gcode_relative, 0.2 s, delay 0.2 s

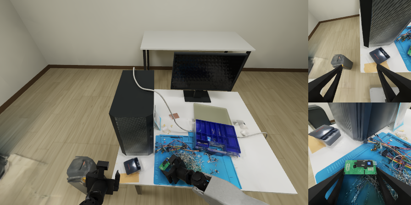R 466 -11 15, 55 62 -56, 75 -67 0, 79. L 386 280 144, 80 5 -59, -4 -99 -14, 89. Base. Camera 159 61 820, 71 1 -70, 1 -100 0

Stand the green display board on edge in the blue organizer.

T1 G91 G1 X20.2 Y-26.3 Z14.9 A-4.6 B2.1 C3.4 S67.6
